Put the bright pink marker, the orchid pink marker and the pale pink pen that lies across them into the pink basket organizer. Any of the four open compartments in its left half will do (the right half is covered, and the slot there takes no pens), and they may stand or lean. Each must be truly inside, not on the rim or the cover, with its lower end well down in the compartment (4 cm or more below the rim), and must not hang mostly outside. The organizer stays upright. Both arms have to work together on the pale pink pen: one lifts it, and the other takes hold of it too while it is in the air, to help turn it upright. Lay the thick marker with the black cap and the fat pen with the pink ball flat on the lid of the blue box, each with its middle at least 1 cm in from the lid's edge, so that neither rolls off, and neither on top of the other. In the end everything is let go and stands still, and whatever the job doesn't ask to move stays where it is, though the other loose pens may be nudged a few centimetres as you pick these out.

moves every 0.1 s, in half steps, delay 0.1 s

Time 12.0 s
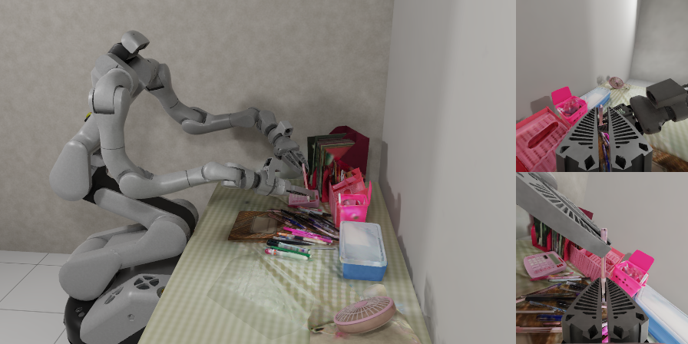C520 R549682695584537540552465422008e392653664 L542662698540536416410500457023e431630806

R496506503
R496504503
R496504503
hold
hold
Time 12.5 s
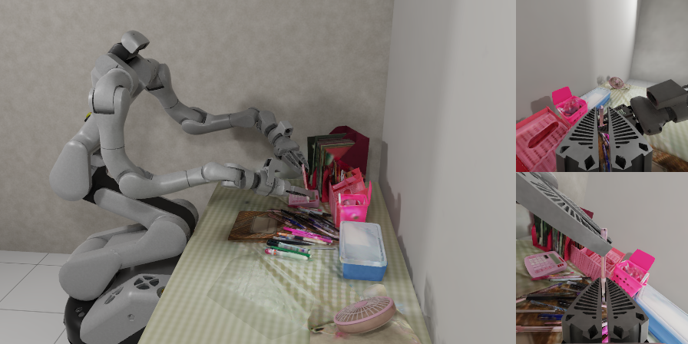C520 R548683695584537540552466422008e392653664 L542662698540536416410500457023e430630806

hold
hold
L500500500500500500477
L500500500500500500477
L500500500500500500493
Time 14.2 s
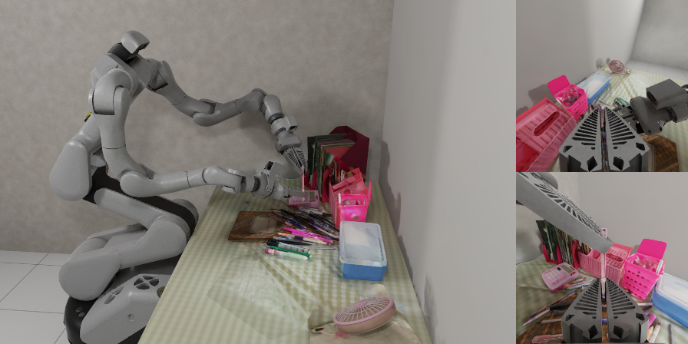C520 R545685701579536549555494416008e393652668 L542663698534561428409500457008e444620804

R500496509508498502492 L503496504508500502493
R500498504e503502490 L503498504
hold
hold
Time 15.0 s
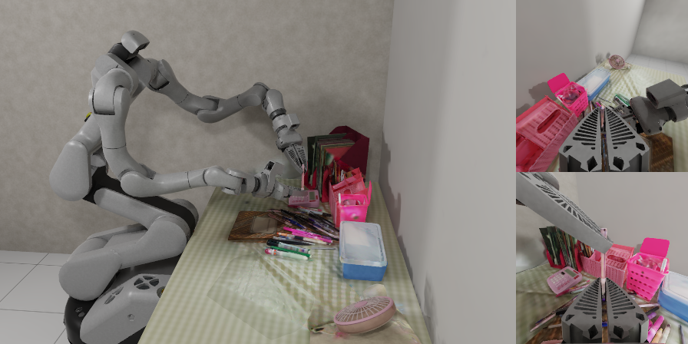C520 R544684703578535552555500417008e394652668 L542662698532565431409500458008e448616803

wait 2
R500500500500500500518
R500500500500500500518
R500500500500500500515
hold
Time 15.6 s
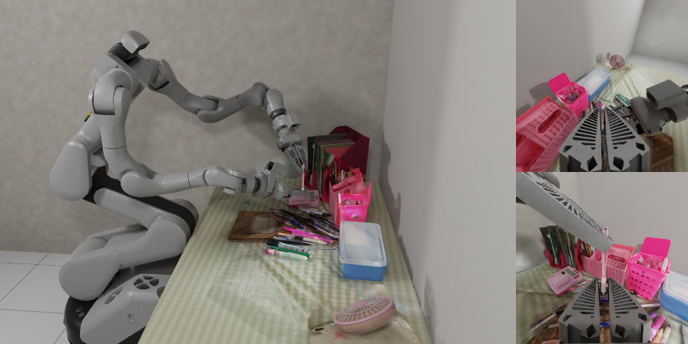C520 R544684703578535552556500417022e394652668 L542662698533565431409501458008e448616803

hold
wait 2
R497496496
R494496494
R482494488 L504500505500496500493
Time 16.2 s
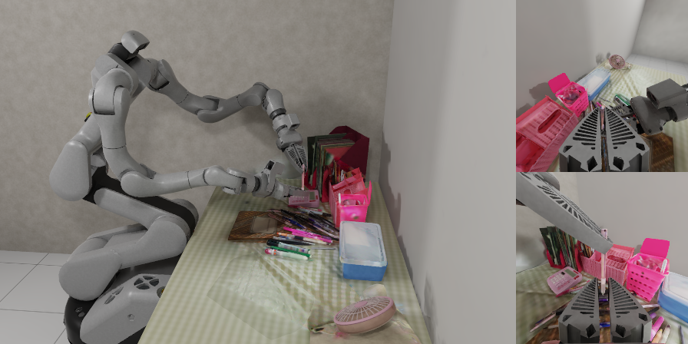C520 R544683703578534552556499417023e393652668 L542662698533565431409501458008e448616803

R469496481501502503500 L509500509500492500493
R463500463497512505500 L524498523499484502493
R458506452493520508500 L537498532499476502493
R457520442488536514500 L553498545499468502493
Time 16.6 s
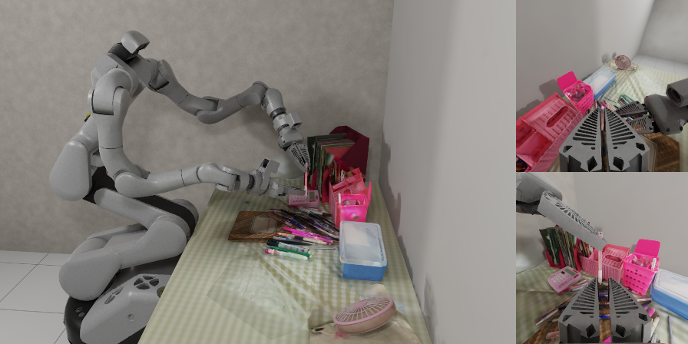C520 R539681698580536547551499414023e388652669 L547662702539565435414501449008e447618802

R461530435485550519500e438488550 L562498553499460502493
R461536430486558522500e454478562 L566498555499458502493
R461542421482562524500 L563498551499458502493
R464542425482564524500 L566496555499458502493
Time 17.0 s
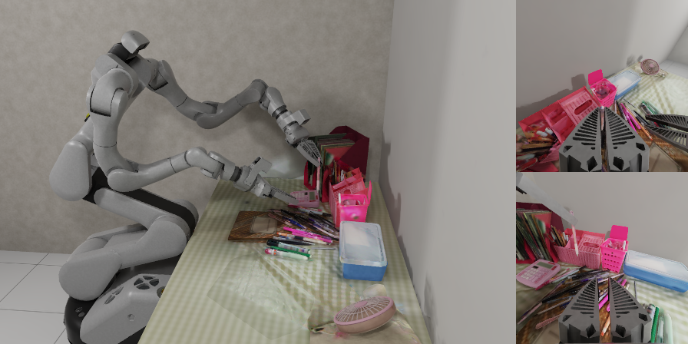C520 R533686683586550511517492402023e379649680 L561660715557565449432502427008e447623797

R466538429482564524500 L565496552496458503493
R467540436485562524500e552464550 L566494550497458501493
R477534439484558521500 L567494549497458501493
R489538432483550518500 L564492554497462501493
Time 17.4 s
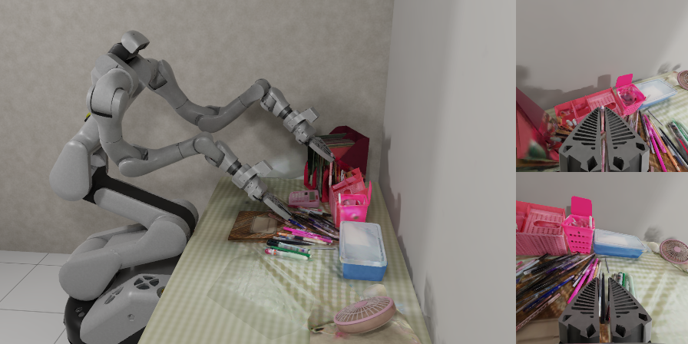C520 R527695669572562469476480405023e384640694 L575660727570565469459501409008e449627787

R500544427484544516500e594496483 L553492536497468501493
R518542439488528509500e575498480 L537494520498478499493
R532532458495512502500 L523494504497488501493
R524524472 L512496502e508492498
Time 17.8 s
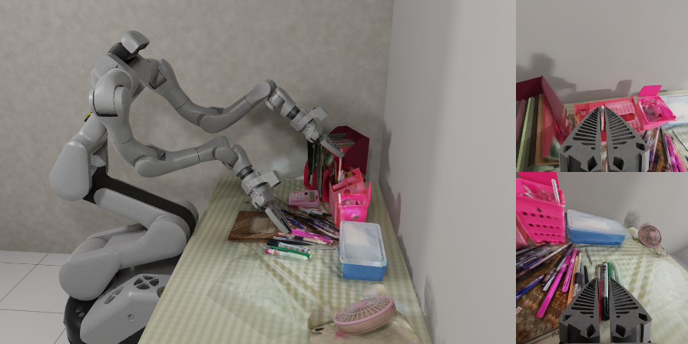C520 R527705658556565448457469415023e398640692 L585659736574565484478501402008e453626779

R517516482 L505494498e504492509
R509508491 L502496501
R505502496
L501498494
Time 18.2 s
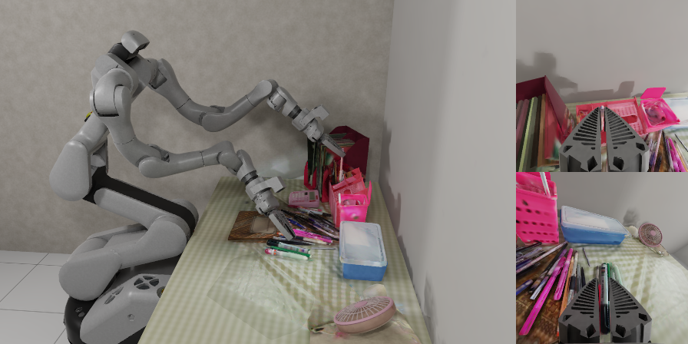C520 R530708655555564447456469416023e401640690 L586659737574565485480501402008e454625779

L499498493
L500498496
hold
hold
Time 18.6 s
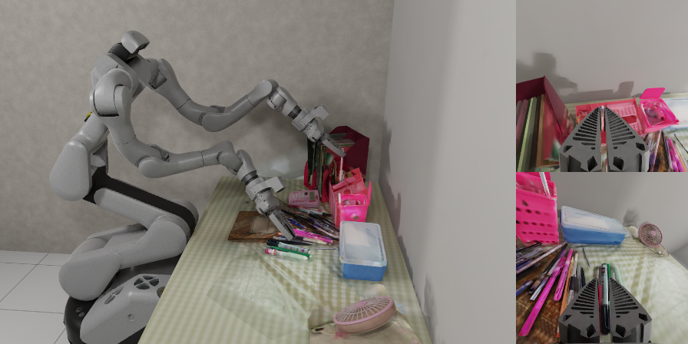C520 R530708655555564447456469416023e402640690 L586659736574565485480500402008e454625779

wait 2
R506504494 L498510499
R510508490 L498518499
R517514482 L498542499
R521520475500498500500 L500560500
R516518479e513512473 L497576505
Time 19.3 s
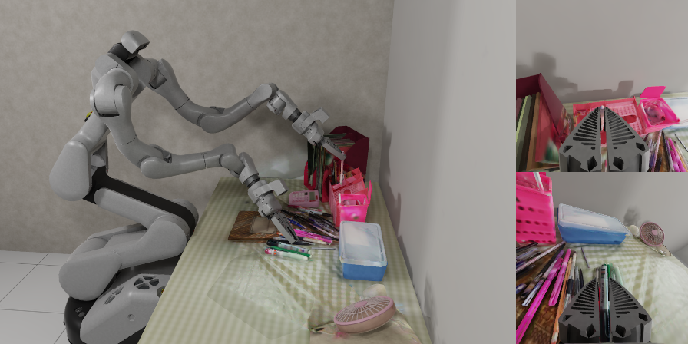C520 R532711652555565448456469416023e404640688 L586663735575565484480500402008e452626780

R509514484 L498582508e478516520
R505508487 L498582508e480514519
R502512492 L498576512
R499512497 L497562505
